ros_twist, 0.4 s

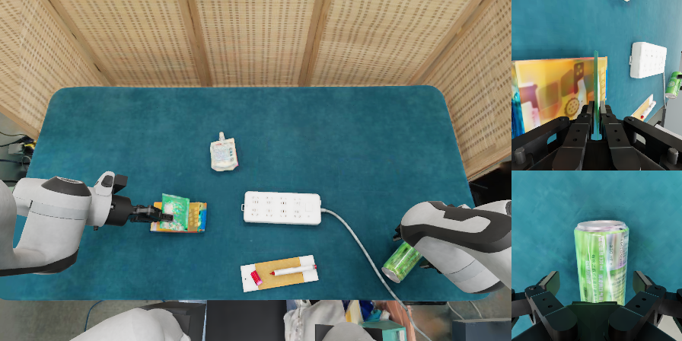R 260 -418 42, -6 12 -99, -71 -71 -4, 85. L 301 255 72, 5 -75 -66, 4 -66 75, 5. Camera 146 -6 854, 37 3 -93, 7 -100 0

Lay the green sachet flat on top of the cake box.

right_twist: {linear: {x: -0.001, y: -0.001, z: 0.003}, angular: {x: 0.01, y: 0.00, z: -0.01}}
right_gripper: {position: 0.085}
left_twist: {linear: {x: -0.002, y: 0.028, z: -0.025}, angular: {x: 0.01, y: 0.02, z: 0.00}}
left_gripper: {position: 0.032}
